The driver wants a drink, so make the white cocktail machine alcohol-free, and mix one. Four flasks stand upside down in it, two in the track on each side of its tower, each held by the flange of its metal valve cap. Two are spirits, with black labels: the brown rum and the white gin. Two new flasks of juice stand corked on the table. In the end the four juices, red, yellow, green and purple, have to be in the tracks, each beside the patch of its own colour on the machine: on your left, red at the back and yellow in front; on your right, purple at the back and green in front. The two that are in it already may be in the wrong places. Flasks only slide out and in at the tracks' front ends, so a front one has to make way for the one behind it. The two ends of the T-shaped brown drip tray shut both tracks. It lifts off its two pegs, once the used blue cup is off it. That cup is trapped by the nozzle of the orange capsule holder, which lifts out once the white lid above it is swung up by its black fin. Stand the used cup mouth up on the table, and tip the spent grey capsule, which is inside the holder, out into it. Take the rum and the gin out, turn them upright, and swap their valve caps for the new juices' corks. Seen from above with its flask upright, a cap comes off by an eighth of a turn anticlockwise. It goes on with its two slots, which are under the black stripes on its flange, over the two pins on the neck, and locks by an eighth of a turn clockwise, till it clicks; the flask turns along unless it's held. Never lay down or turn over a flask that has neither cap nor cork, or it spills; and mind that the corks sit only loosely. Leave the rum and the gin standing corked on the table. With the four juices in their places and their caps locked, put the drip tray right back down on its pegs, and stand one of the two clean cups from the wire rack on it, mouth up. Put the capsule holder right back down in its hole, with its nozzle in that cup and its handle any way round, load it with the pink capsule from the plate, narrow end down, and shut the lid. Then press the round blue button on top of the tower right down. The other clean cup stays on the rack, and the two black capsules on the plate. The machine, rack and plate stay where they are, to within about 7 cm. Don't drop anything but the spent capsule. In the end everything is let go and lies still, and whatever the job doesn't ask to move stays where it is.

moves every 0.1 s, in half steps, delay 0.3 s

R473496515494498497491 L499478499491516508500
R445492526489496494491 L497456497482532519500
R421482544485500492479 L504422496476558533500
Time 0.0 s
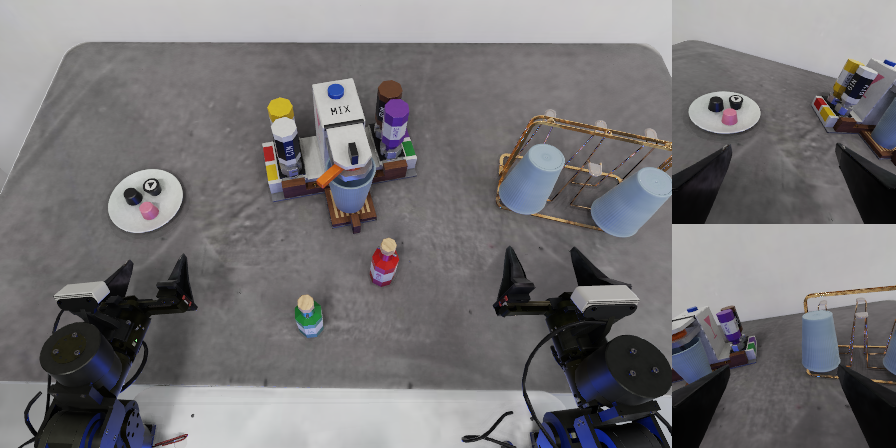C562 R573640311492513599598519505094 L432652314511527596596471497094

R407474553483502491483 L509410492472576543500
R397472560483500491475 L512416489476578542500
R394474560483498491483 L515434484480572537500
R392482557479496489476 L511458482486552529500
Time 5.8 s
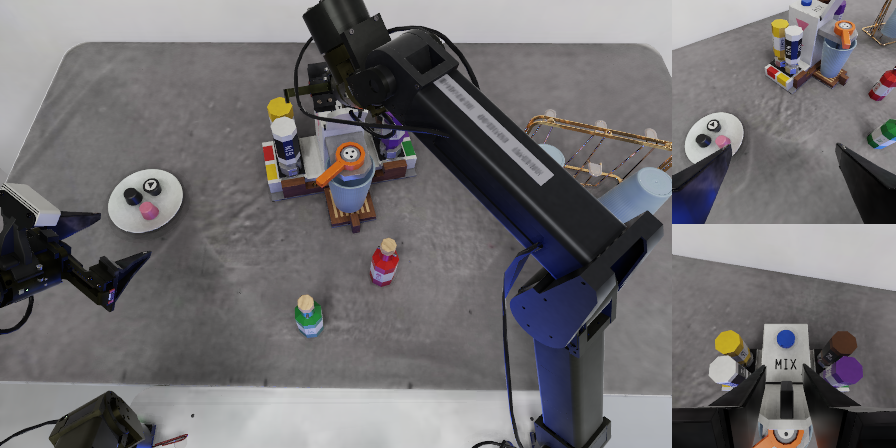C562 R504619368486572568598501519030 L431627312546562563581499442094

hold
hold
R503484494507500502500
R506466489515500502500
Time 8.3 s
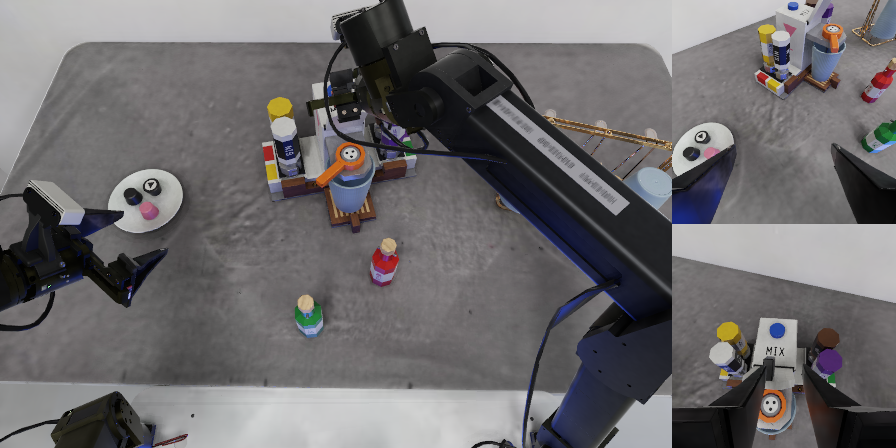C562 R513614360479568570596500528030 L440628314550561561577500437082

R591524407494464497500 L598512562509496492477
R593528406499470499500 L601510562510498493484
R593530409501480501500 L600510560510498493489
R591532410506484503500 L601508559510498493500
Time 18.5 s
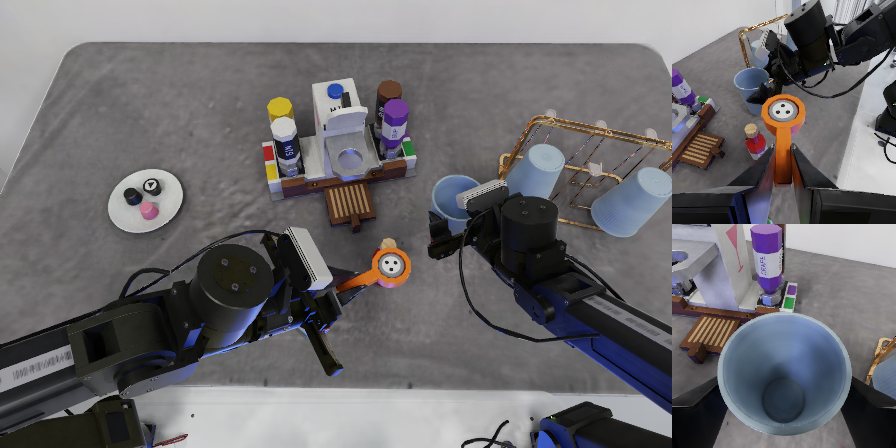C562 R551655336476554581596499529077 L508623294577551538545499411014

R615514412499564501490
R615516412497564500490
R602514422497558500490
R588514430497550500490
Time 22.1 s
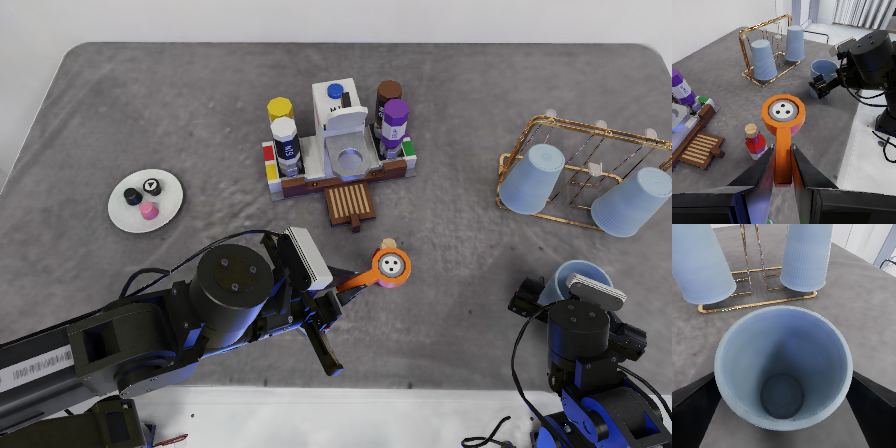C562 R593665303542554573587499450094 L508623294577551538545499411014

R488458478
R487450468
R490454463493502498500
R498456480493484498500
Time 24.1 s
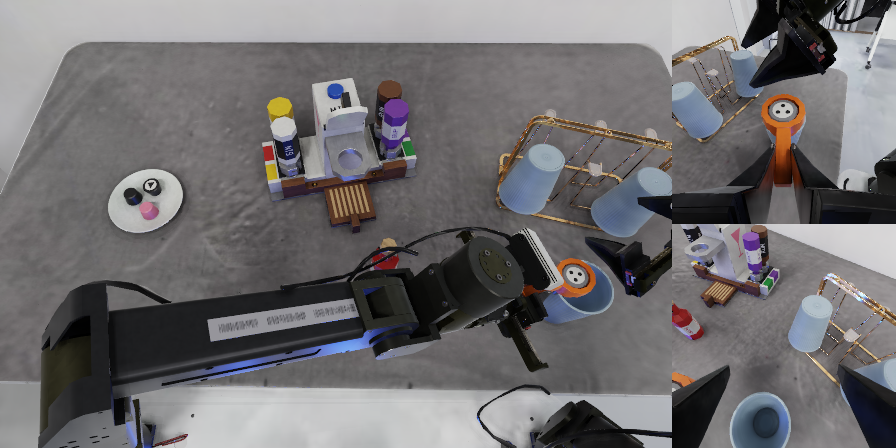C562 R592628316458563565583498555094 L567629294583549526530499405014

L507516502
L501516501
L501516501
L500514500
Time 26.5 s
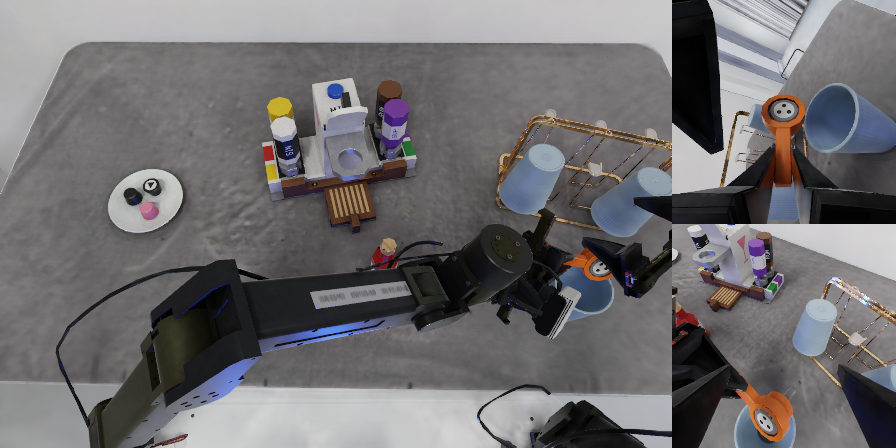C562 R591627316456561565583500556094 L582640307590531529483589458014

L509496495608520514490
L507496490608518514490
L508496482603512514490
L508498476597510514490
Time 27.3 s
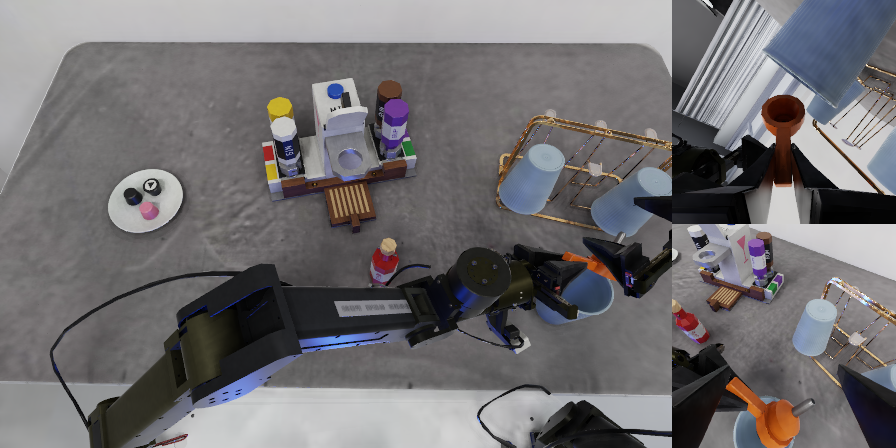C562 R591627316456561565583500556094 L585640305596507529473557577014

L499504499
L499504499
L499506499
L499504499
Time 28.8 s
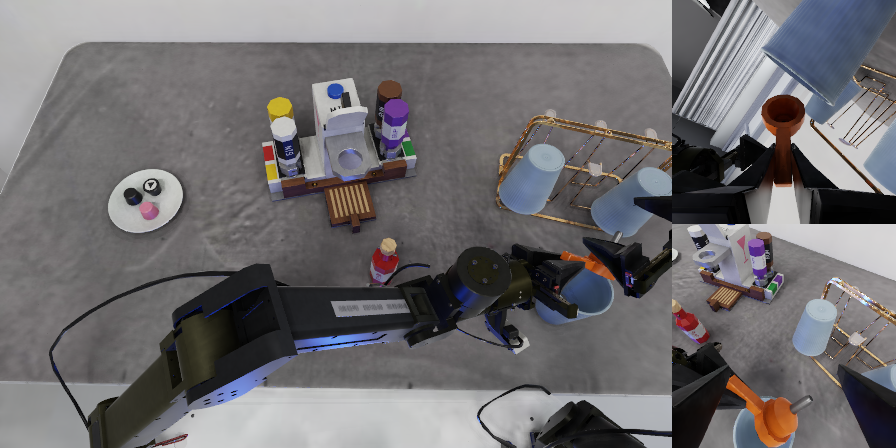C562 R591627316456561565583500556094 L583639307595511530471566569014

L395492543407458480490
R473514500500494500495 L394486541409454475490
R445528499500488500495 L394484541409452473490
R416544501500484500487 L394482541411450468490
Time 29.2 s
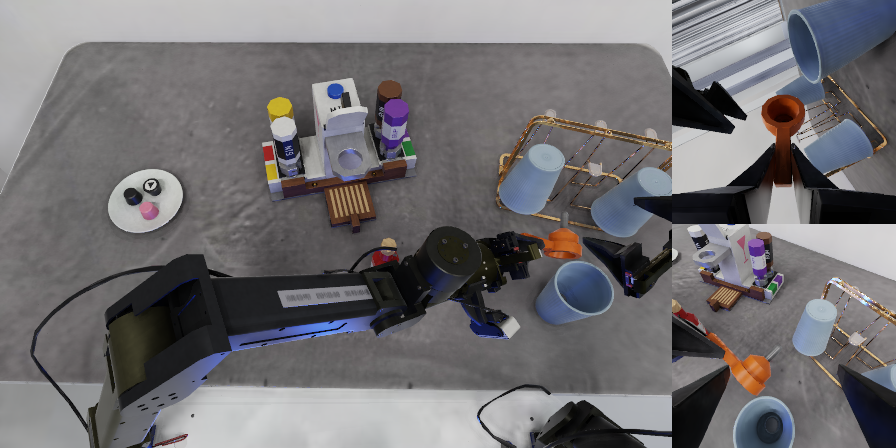C562 R591627316456561565583500556094 L567637313589522540468593519014

R404556502500482500489 L392482540414448466490
R398560502501480499485 L391482538418446462490
R399560503501482499490 L390480537421442459490
R399558506504482499485 L390476537424440456490
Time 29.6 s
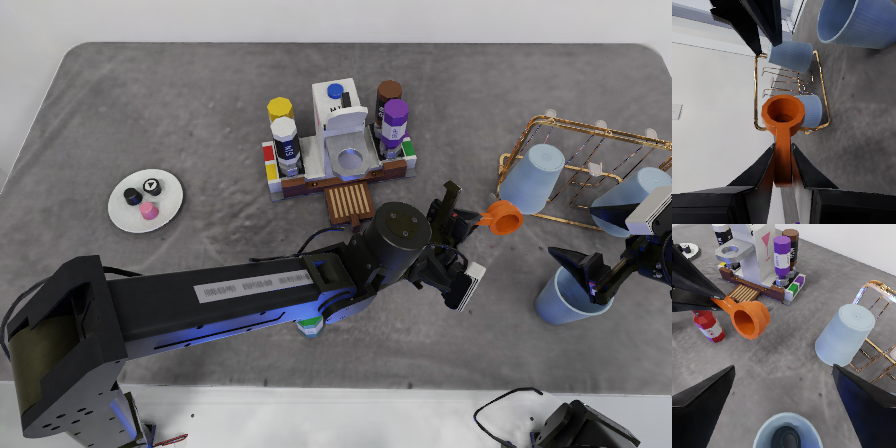C562 R578634315448560560576501565082 L547633321579534551488590459014

R399556509504484499489 L388474535427440453490
R396554512506484500493 L390476534432440451490
R396552515506484500500 L393478531435440451490
R407546515506488500500 L408480525447448454490
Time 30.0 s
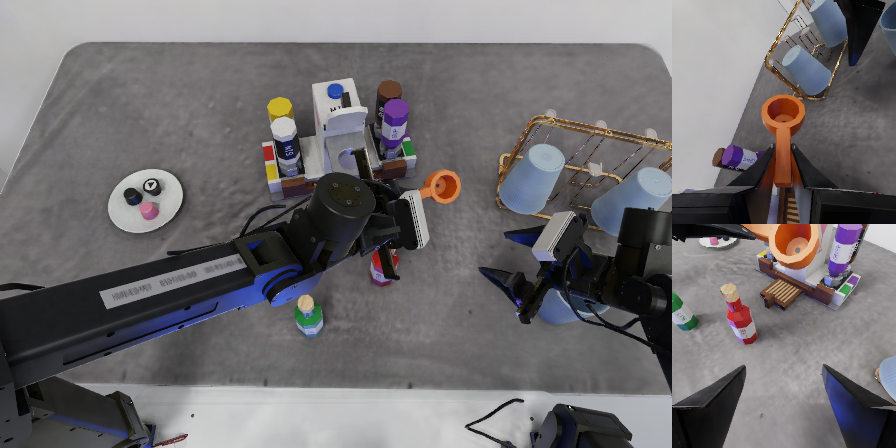C562 R555647313437560549563502578063 L526629329567543560529559425014

R419538515507490502500 L423482520456454462490
R441526516507494502500 L446488512469468469490
R457516515506496500500 L460488507478478477490
R480504513506500500500 L482488501489488485490
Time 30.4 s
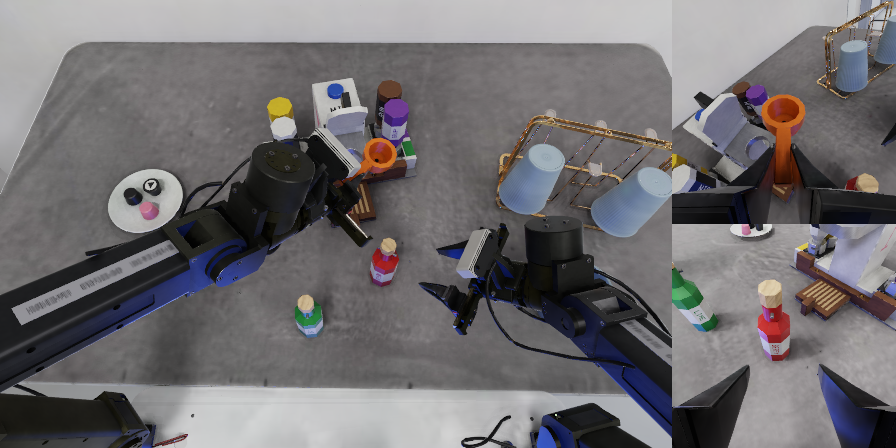C562 R535659312430560539551502586059 L507625335556549567568518429014

R495498513506504500500 L493492498496496493490
R502496511504506499500 L499492499
R504498510504504499500 L499492499
R503498509 L499492499
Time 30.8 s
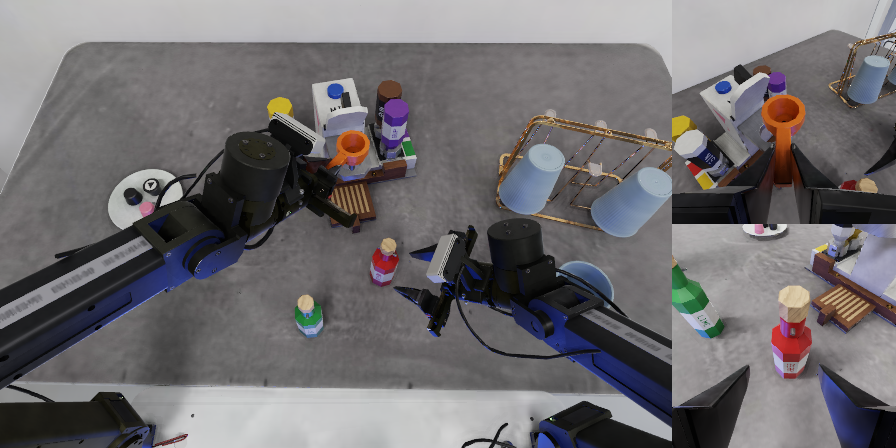C562 R528662312428559537547502588059 L500624337553551568579501438014

R503498509 L499490499
R501498507 L499492499
R501500504 L499496499
hold
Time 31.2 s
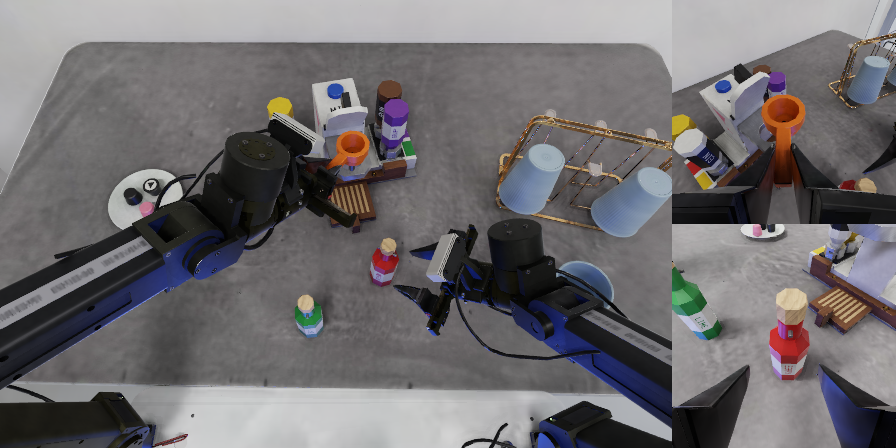C562 R528662313428558538547501588059 L500624337553551568579501438014

hold
hold
hold
R486510508 L499508517
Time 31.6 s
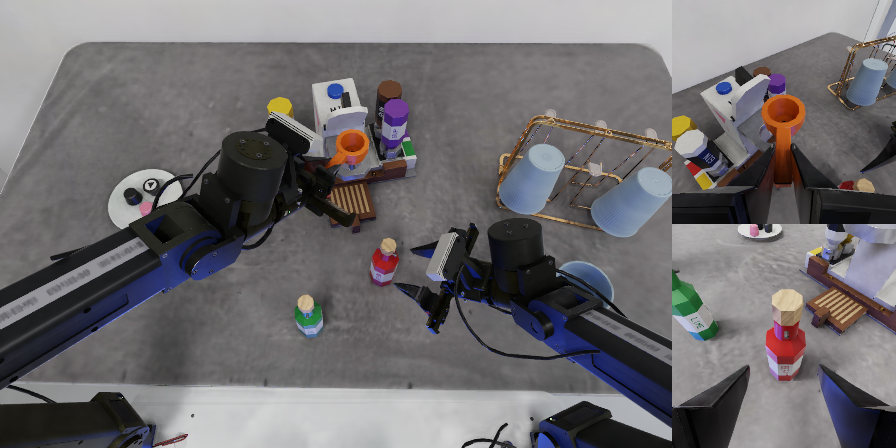C562 R528662314429558539548500588059 L500623337553550568579500438014

R471522516 L496516534
R465524521 L497528538
R467520523 L500532533
R470516520 L503540521
R472514517 L504546516
R484506512 L504540510
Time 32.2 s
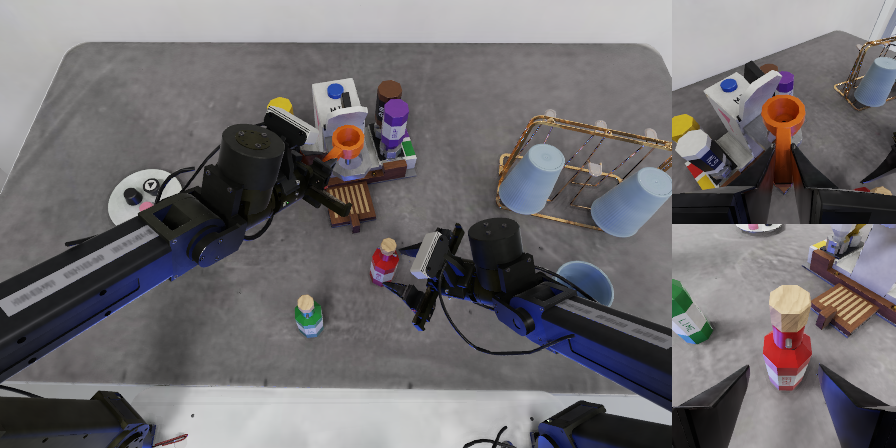C562 R523667316429559538548500588059 L499627342553550568579499439014

R494498505 L503530506
R499496501500500500460 L503526506
R499498501500500500460 L504526504
R499502499500500500460 L504524504
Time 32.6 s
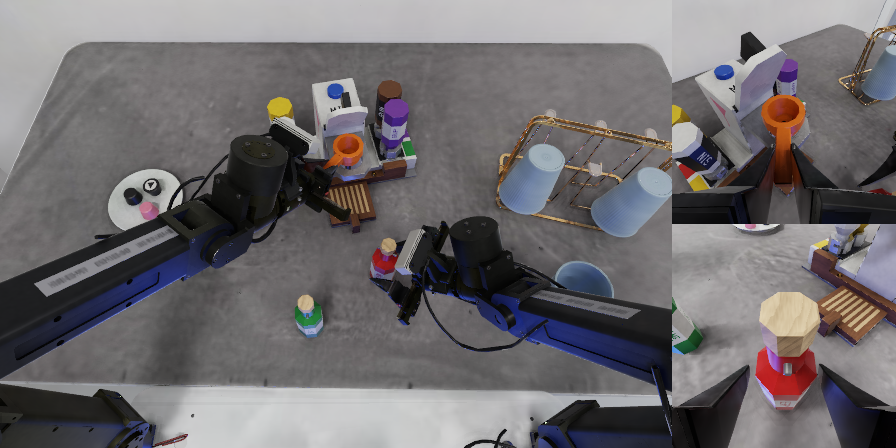C562 R519669319429559539548500588059 L499636344553551568579499439014

R499502499500500500461 L504520504
R509494495500506500461 L503524503
R517486489499512499461 L501528501
R537488482497526500490 L501522501
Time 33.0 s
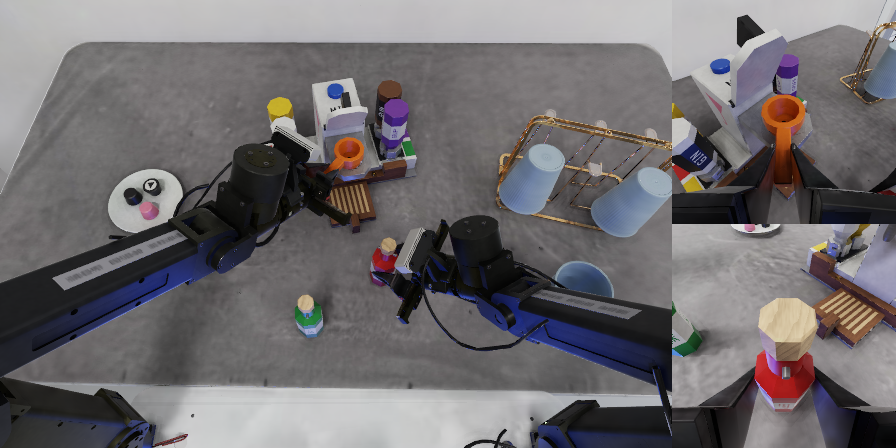C562 R519669319429558540548500588040 L500639345554549569579499439014

R550490475500536503490 L501512501
R561494471500542503490 L500506500
R565492473501546501490 L500504500
R566494474501548501490 L500504500
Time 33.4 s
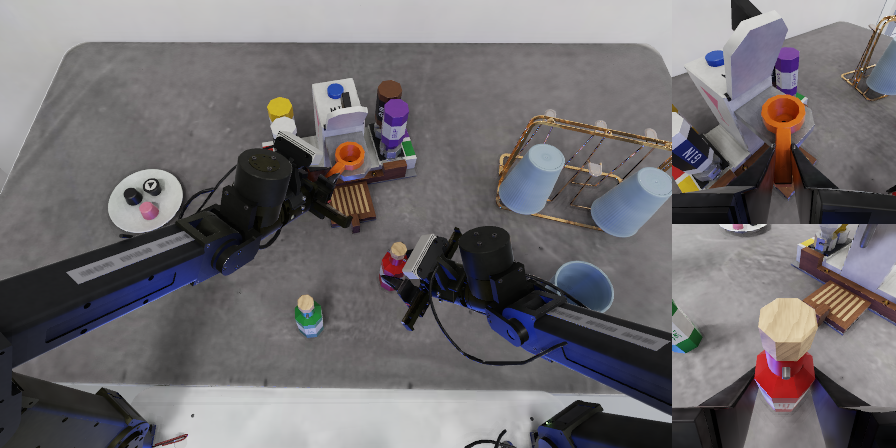C562 R524668316435560547558500581040 L500642346554550568579499439014

R568498473500548503490 L500504500
R560502477500542503490
R552502482499536501490
R536506489501526501490
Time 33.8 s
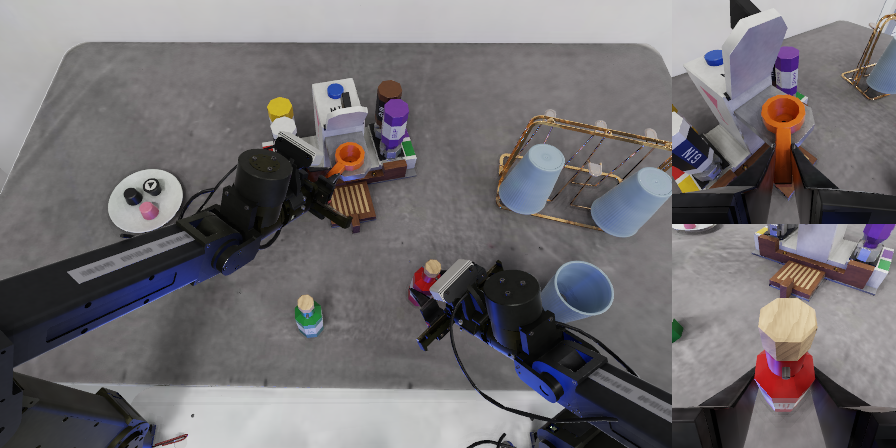C562 R537667309450559563578499562040 L500642346553550568579500439014

R524510494501518501490
R514504501501512501490
R511504500501508499490
R508504500
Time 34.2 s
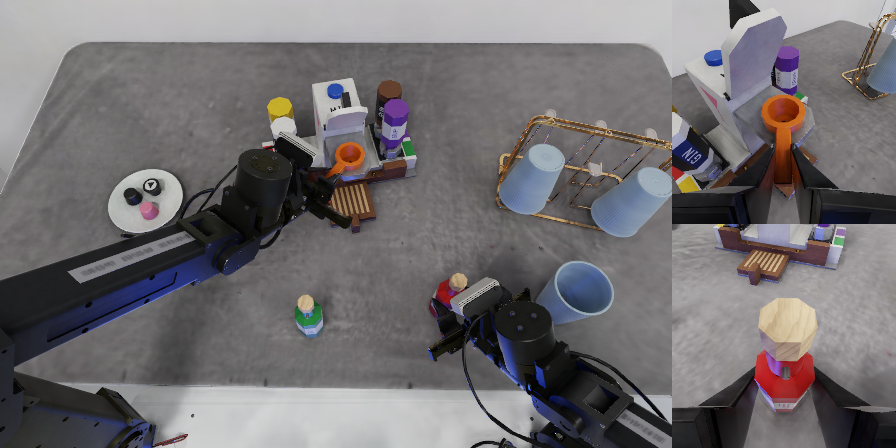C562 R544669305463559571589500546040 L500642346554550568579500438014

R508504500
R508504500
R508504500
R506504500
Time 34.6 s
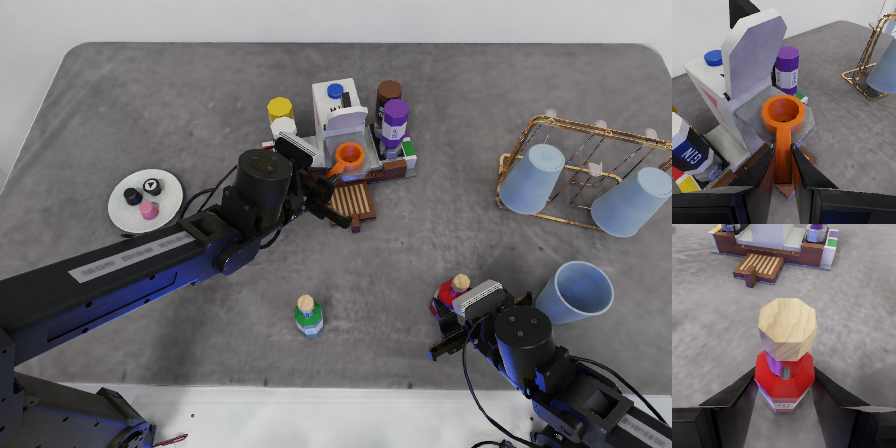C562 R545669305464558573590501544040 L500642346554550568579500438014

R506504500
R504504499
R504504499
R504504499
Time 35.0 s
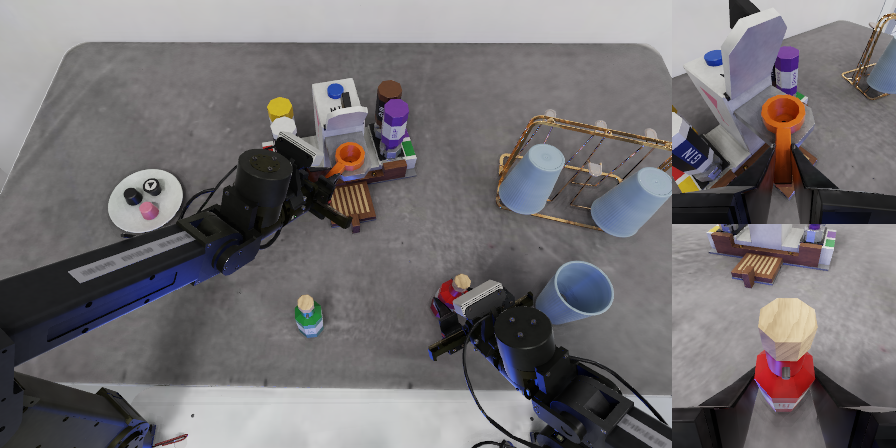C562 R545669305465558574590500543040 L500642346554550568579500438014

R501504499
R501504499
R501504499
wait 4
R501502499497500500519 L500500500500500500521
R501502499497500500519 L500502500500500500521
R499500499500498500516 L500500500500500500516
R487482507505496506500 L501494501
R488482508505498506500 L501494501
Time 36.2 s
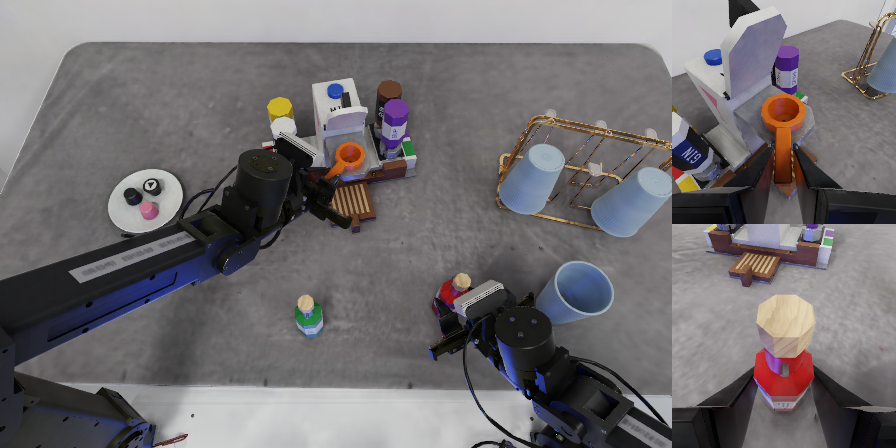C562 R547670304467560573591499542049 L500643345553550568579500438025

R490486504503498506500 L501494501
R493492501 L501494501
R496496501 L501494501
L501496501
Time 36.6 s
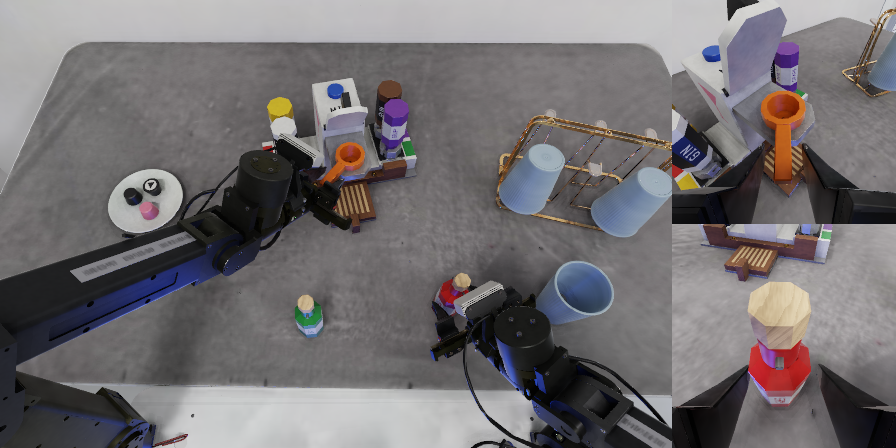C562 R547670305467560573591499542058 L500643345553551568579500438033

R509482481 L488484484
R519468458 L474474466
R529460454493498495500 L468484456494484503500
R537456460488498490500 L471504454487470507500
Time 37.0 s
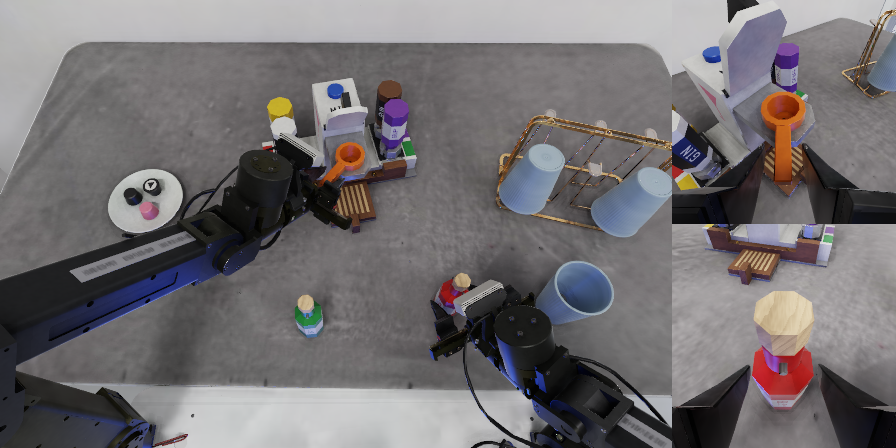C562 R546668304465558573590500543058 L500643345553550568579500438033

R554434488486492488500 L482540460477440510500
R572422510483486488500 L493564466470418512500
R581420523489480491500 L519592485470412509500
R581428526493474495500 L538608500474414505500
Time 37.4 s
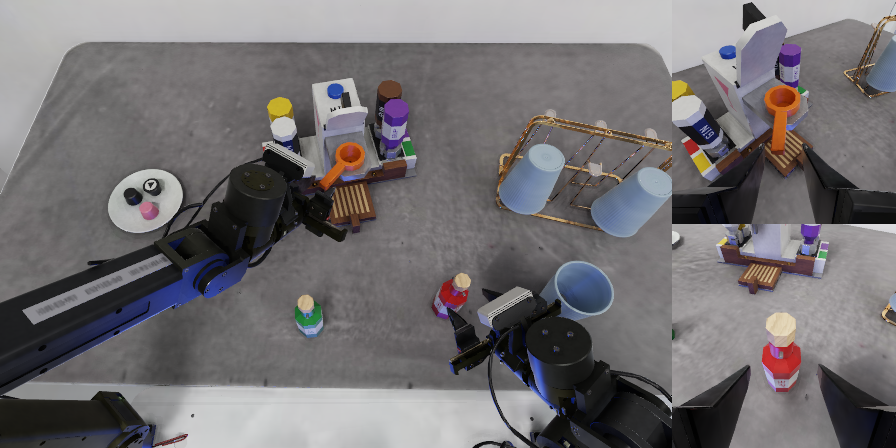C562 R549659299464558573590501544058 L496638338548552571583500444033

R566428524499474499500 L544604503483430499500
R549424523504474502500 L538588500490442498500
R521436514507478505500 L525560501497458500500
R500452506505484506500 L513546496500470503500
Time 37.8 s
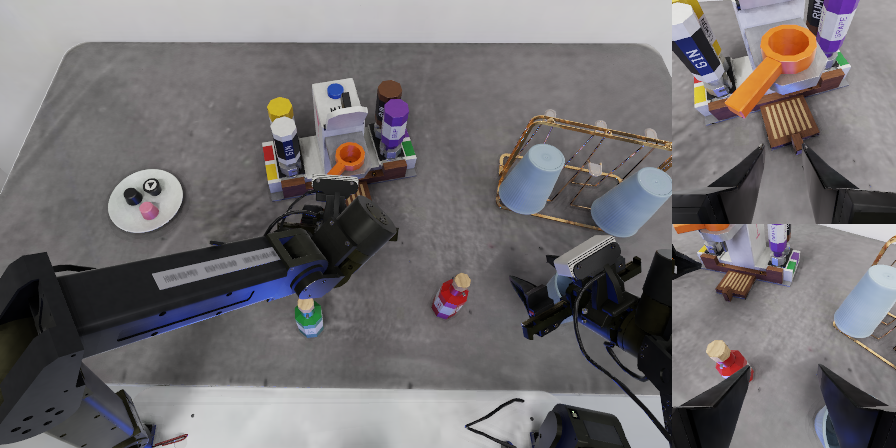C562 R570640306465565567589500546058 L504656335505568573600499494033

R492476497501490507500 L500522497503484503500
R493492495500496506500 L493508498503492503500
R493502495 L490500501503496503500
R493502495 L490502501503496506500
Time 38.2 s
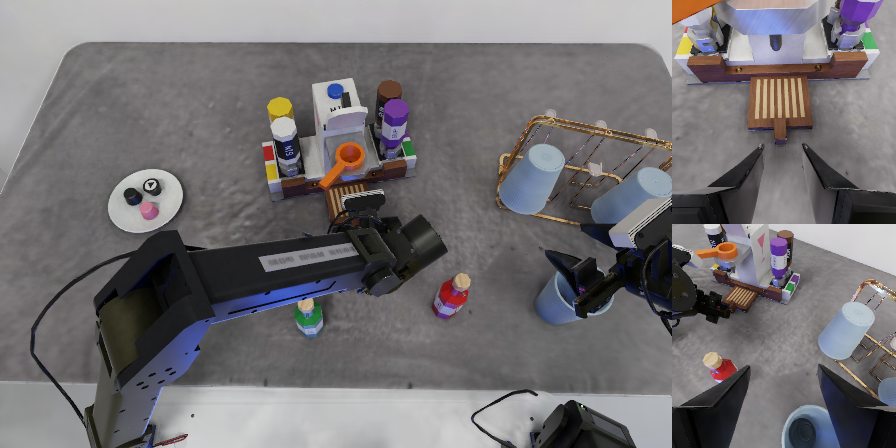C562 R575628309458562566584498555058 L511668335490571569599498517033

R493502495 L490502501503496506500
R494502497 L490502501503498506500
R494502497 L493502501
R496500498 L494504500
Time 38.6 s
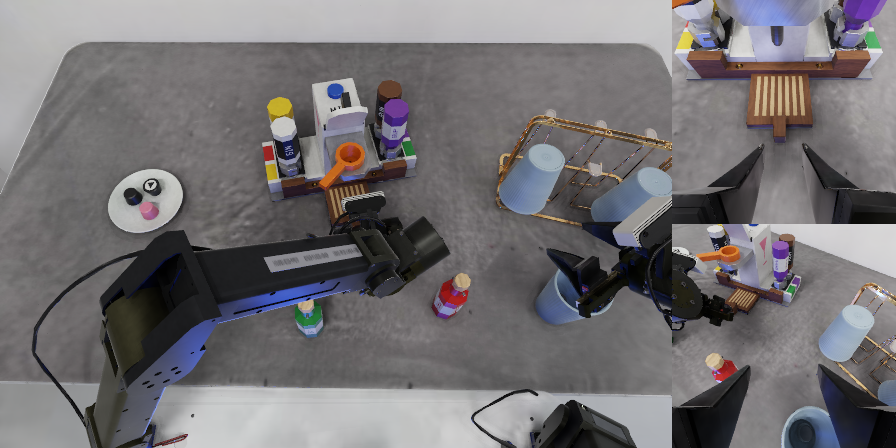C562 R575627309457562566583498555058 L511668335489571569598497519033

L497502500
hold
hold
hold
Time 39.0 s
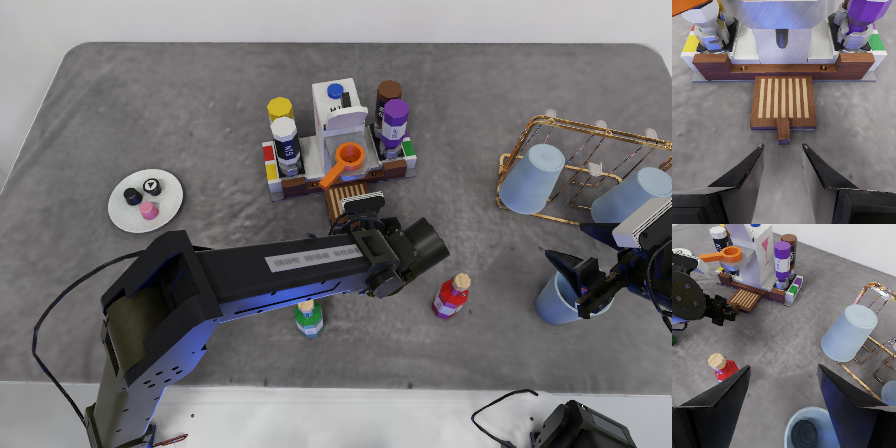C562 R575627309456562566583500556058 L510668335487570570598499519034

hold
L498512513
L496526525
L496530531
L496530531
L501526524
L502524520
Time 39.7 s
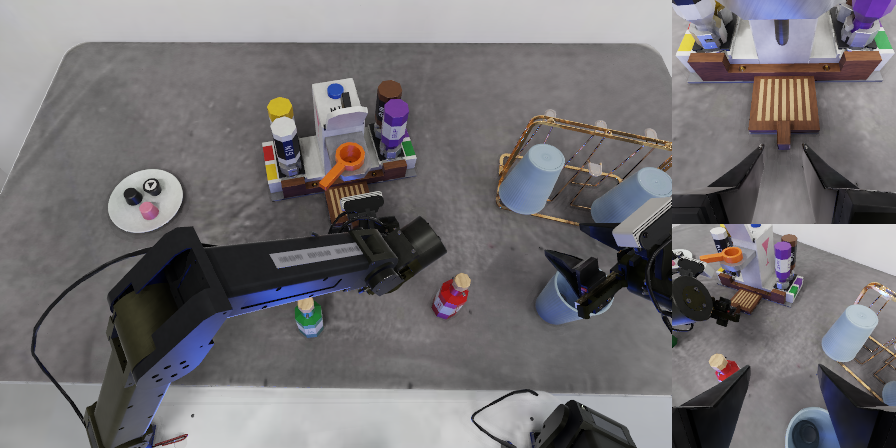C562 R574627309456562566583500556058 L509671338486570570598500520034

L502514511
L504506504
L506504500
L504504499
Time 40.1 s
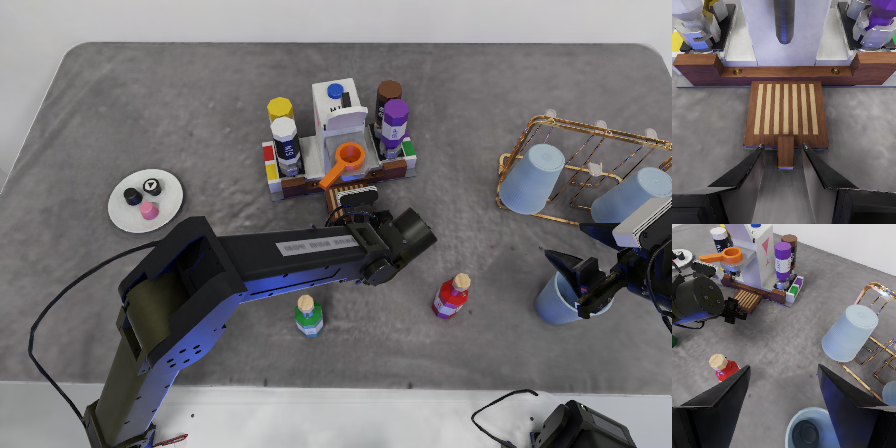C562 R574627309456561566583500556058 L508675343486570570598500520034

L504502499
L504502499
hold
hold
hold
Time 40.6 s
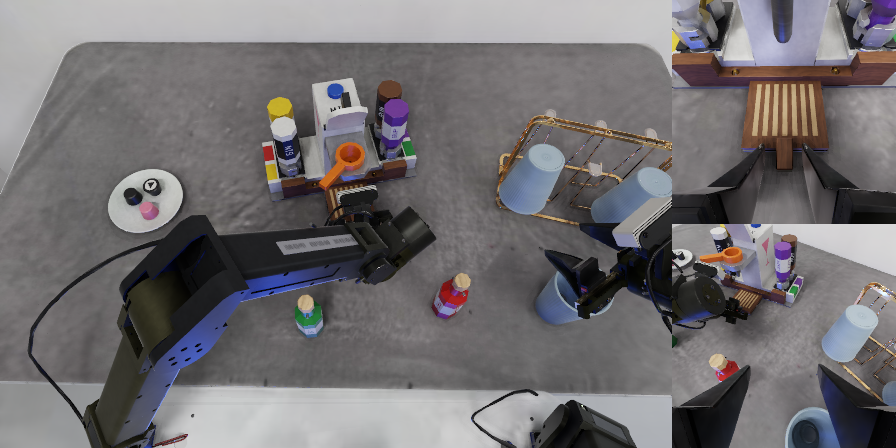C562 R574627309456561566583500556058 L508676343486570570598499520034

L500500500500500500467
L500500500500500500467
L500500500500500500481
L500500500500500500487
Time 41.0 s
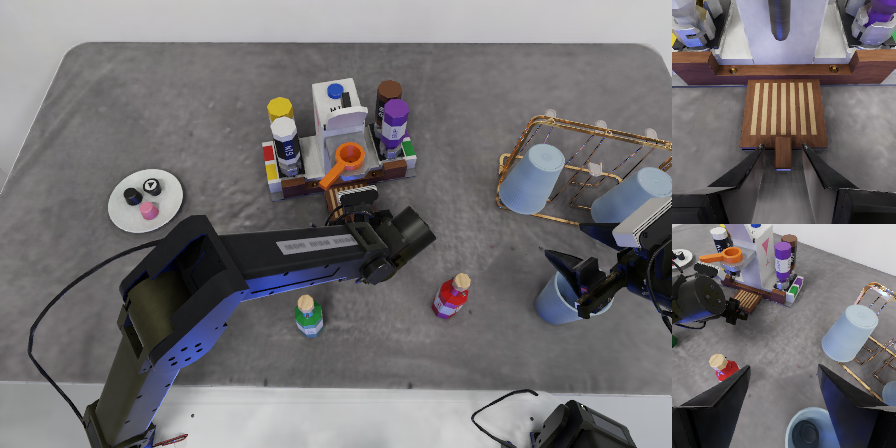C562 R574627309456561566583500556058 L509676343487570570598499519026

L500500500500500500487
L500500500500500500487
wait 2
L499494501504500502490
L500490503508500503490
L500482503511500503490
L498474504513500502490
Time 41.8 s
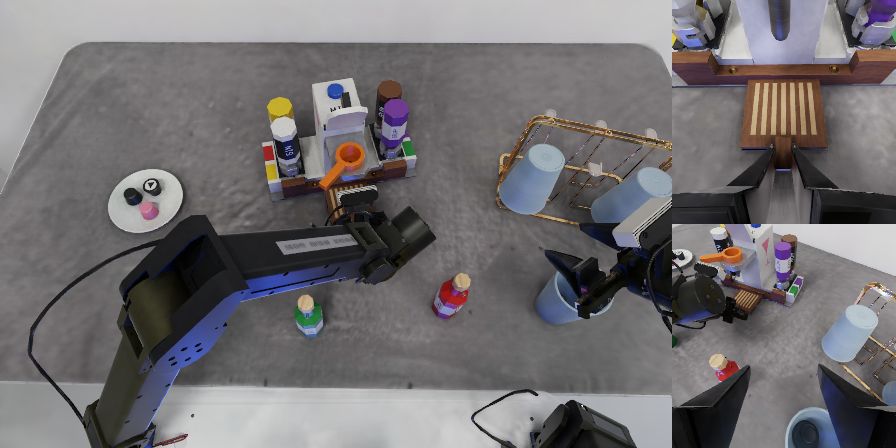C562 R574627309456561566583500556058 L509676343487570570598499519014

L498462504510498502490
L498454504508498500490
L500448500506498500490
L500448494500498500490
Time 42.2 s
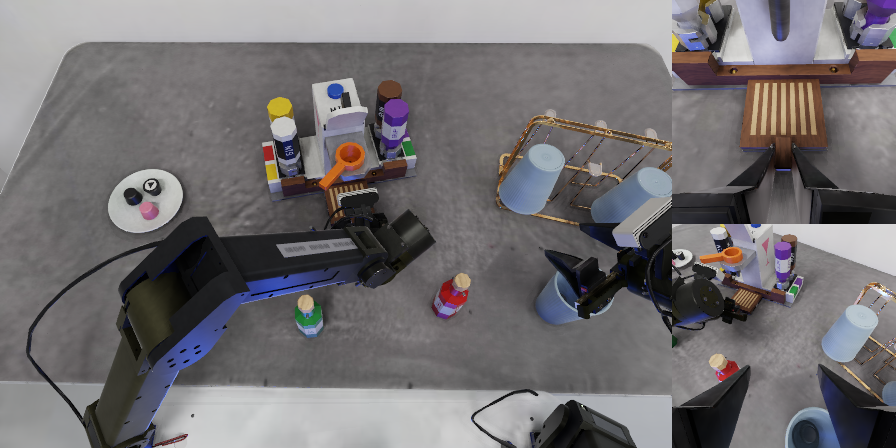C562 R574627309456561566583500556058 L508675343487568572598500518014

L491452484496496498490
L480460472492496497490
L442472467494490497490
L405482465499486499490
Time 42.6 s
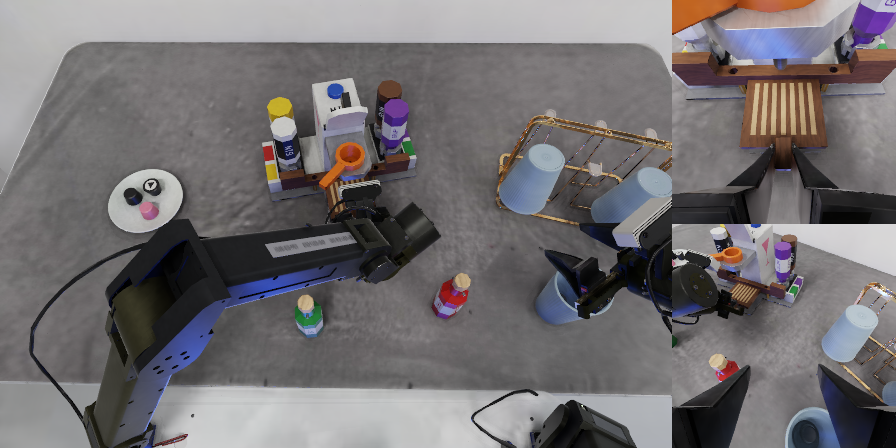C562 R574627309456561566583500556058 L508669341486569571598501518014

L382486467501482499490
L378484469503480497490
L380486467504480496490
L381490466504480496490
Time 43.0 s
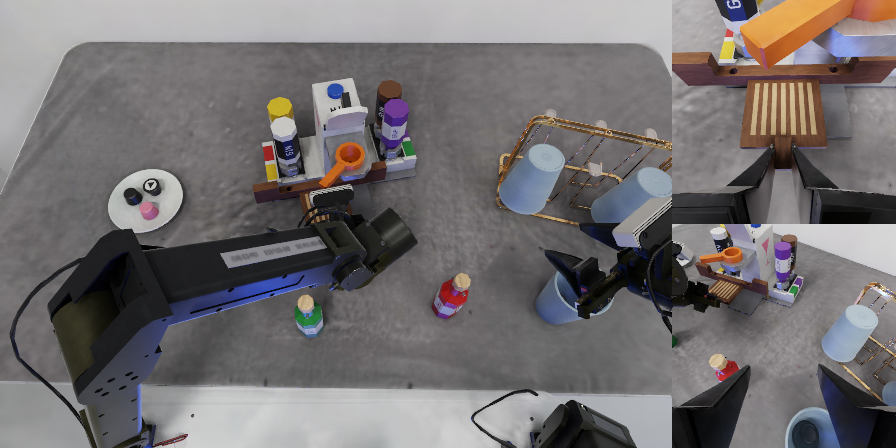C562 R574627309456561566583500556058 L495665334483573566597502523014

L380494464504480496490
L380496464503480497490
L380500464504480499490
L380502462504480499490
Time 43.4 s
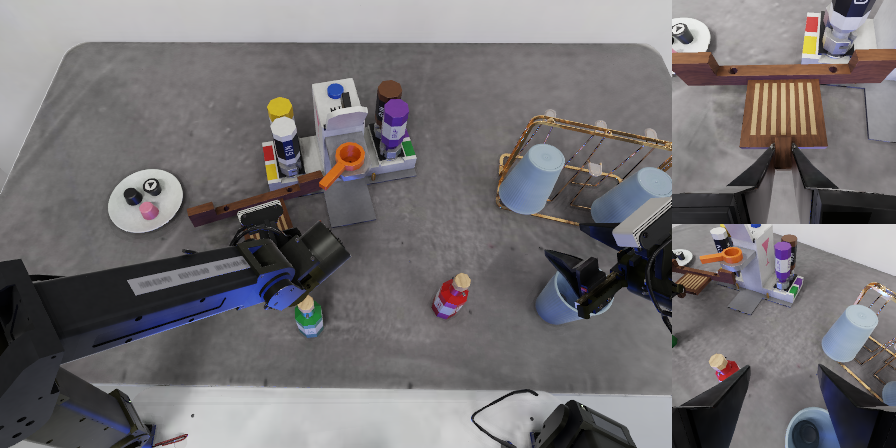C562 R574627309456561566583500556058 L470665326475574563594502535014

L380502462504482499490
L378502463504482499490
L380504464504482502490
L380504464503484503490
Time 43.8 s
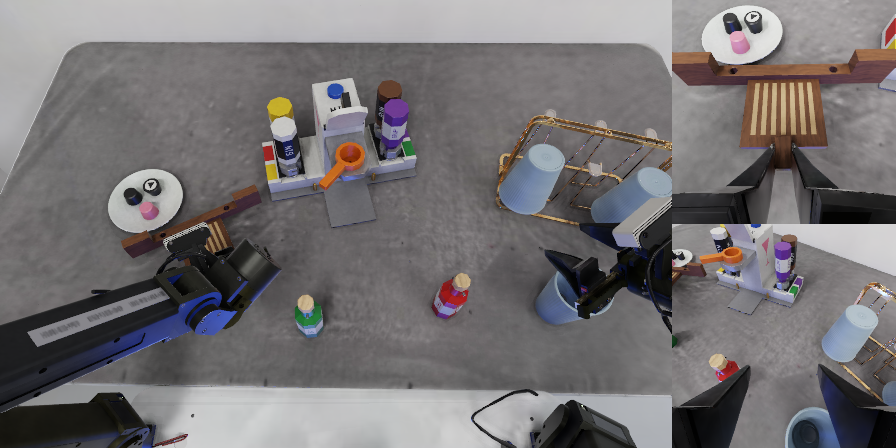C562 R574627309456561566583500556058 L446667318468574559588500547014

L378502466503486503490
L380500467503486503490
L381498469503488503490
L381498471503490503490
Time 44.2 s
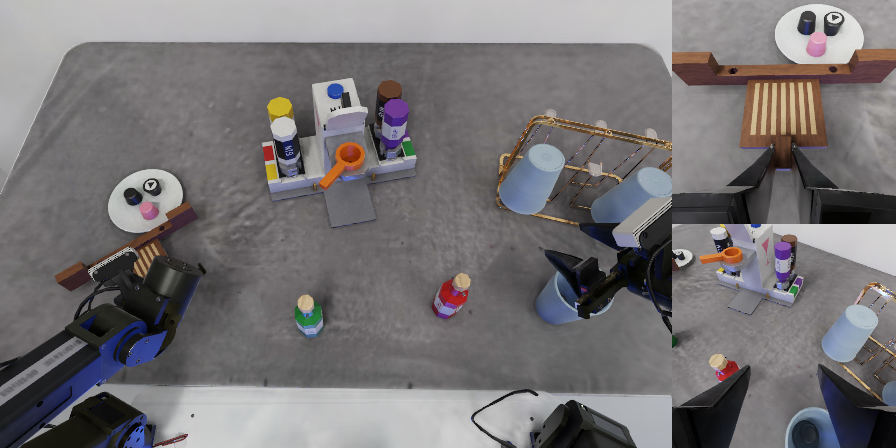C562 R574627309456561566583500556058 L421669309461575554581500559014

L383496477504494504490
L385492482505496506490
L404488491507498507490
L419486496508500509490
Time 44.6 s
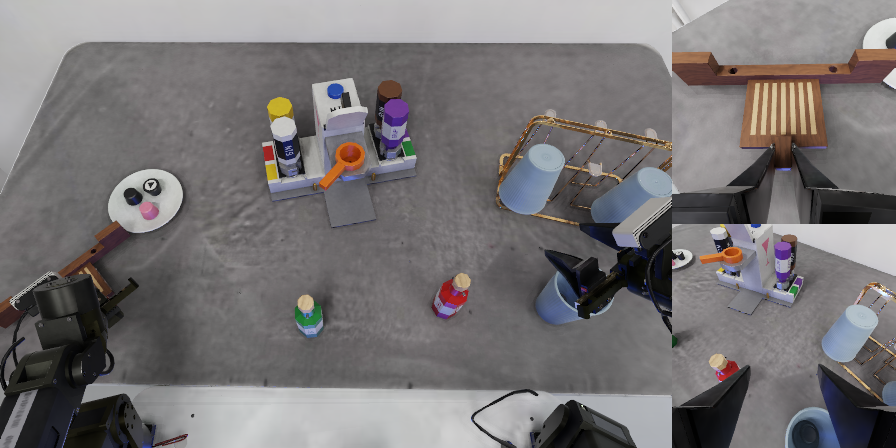C562 R574627309456561566583500556058 L397672300454576546571500571014

L447494505508502509490
L466500513508504509490
L482508516510504507490
L490514512508502506490
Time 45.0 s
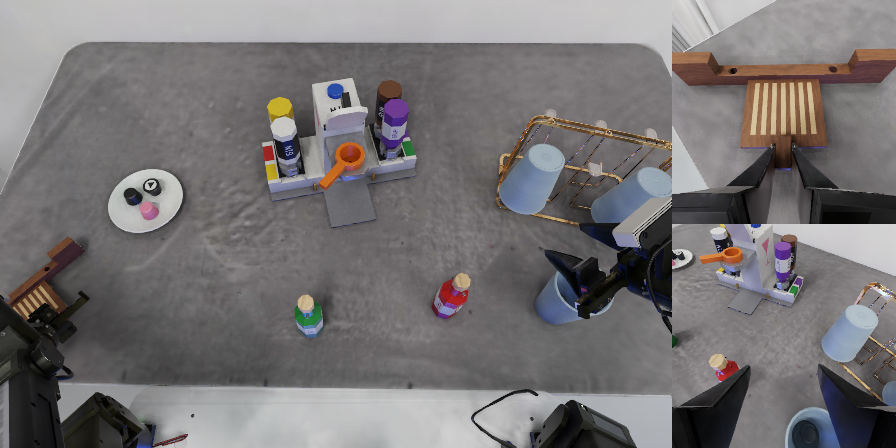C562 R574627309456561566583500556058 L380674295452577542566500575014

L497508508506502503490
L501502504
L506504500
L506504500
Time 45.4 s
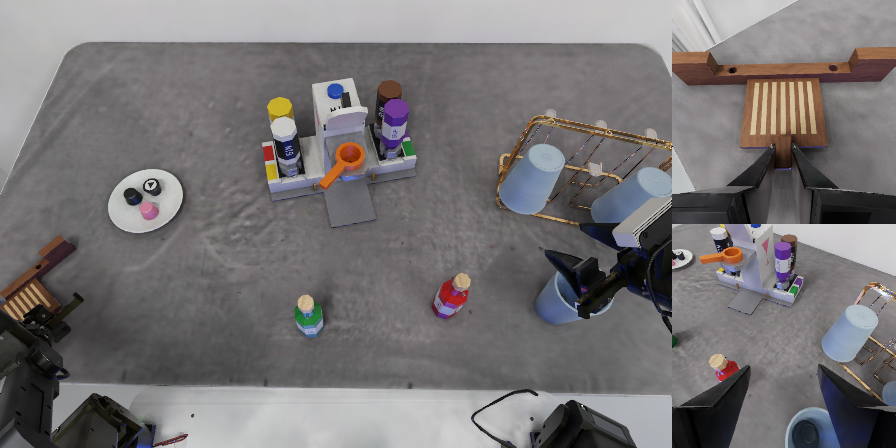C562 R574627309456561566583500556058 L376677296449573545567500575014

L507504502
L506504500
L506504500
L506504500
L506504500
L506504500
L506504500500502497521
L506504500500502497521
L504502502499502499516
L496492504
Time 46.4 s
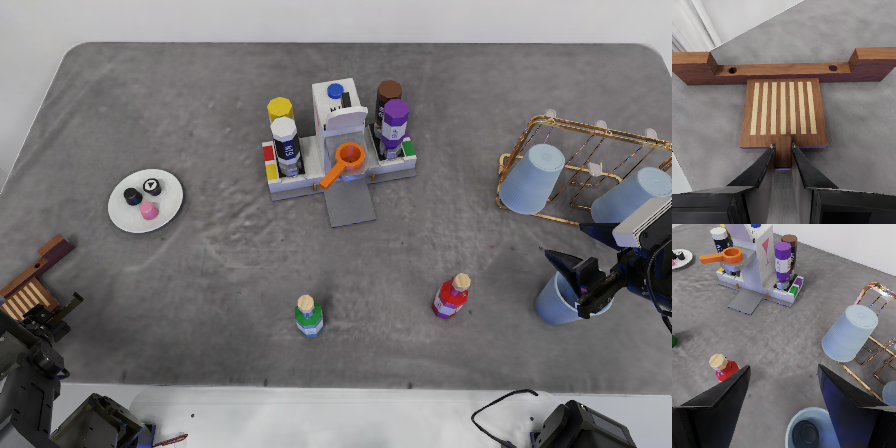C562 R574627309456561566583500556058 L376677297449573546567500575016

L496492504
L494492503
L494494503
L497496503
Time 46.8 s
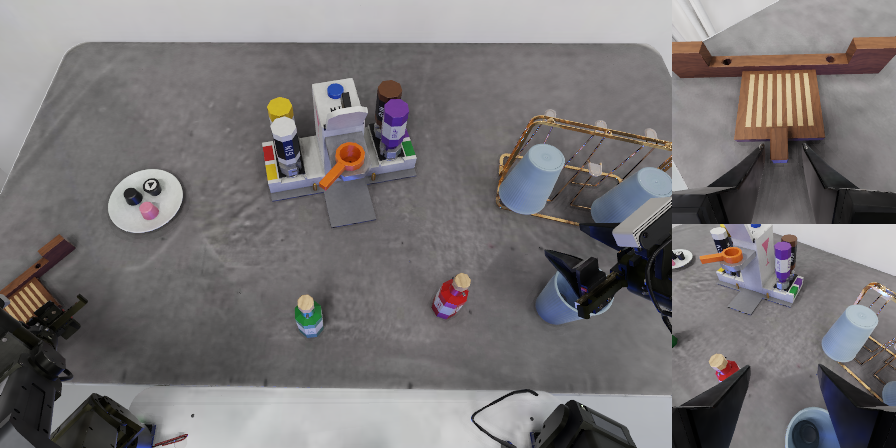C562 R574627309456561566583500556058 L378678296451574546567499574034

hold
hold
hold
hold
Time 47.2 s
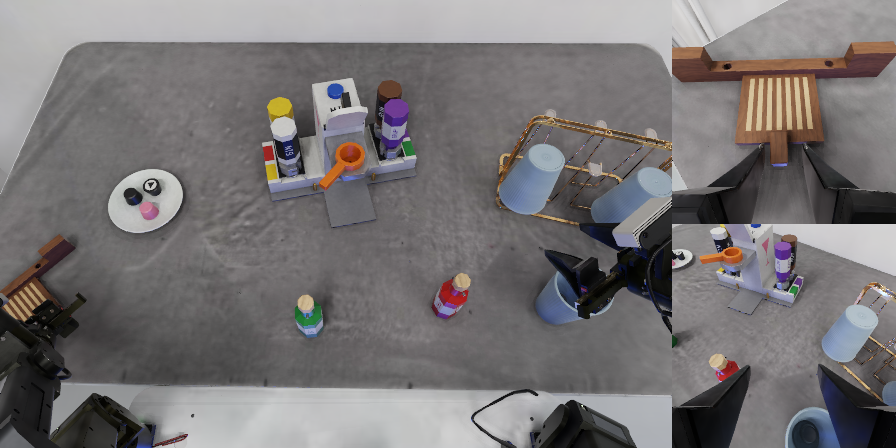C562 R574627309456561566583500556058 L377677297451574546568499574034

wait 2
L513480488
L526462476
L539466480506498492500
L547480489511498482500
L563486526528494463506
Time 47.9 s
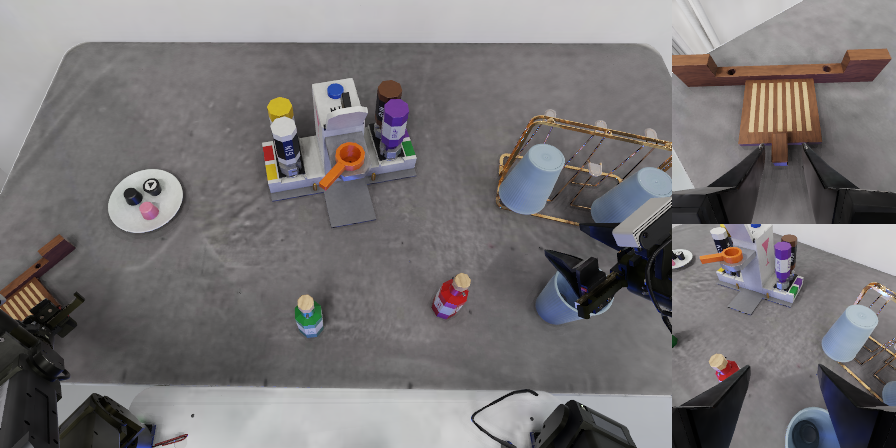C562 R574627309456561566583500556058 L377675296449572547568500574034

L573488558544492448506
L589488578549488435507
L597482587548486431500
L601480589541482432505
